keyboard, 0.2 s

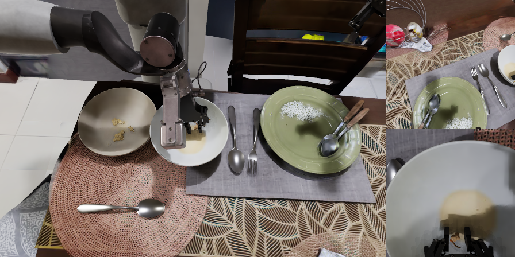R 16 518 269, 25 95 -19, -97 26 3, 23. L 339 282 327, -22 82 -52, -92 -1 38, 71. Camera 552, 2 89 46, 100 -3 0

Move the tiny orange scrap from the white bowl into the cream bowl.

R> f3 w1 x7
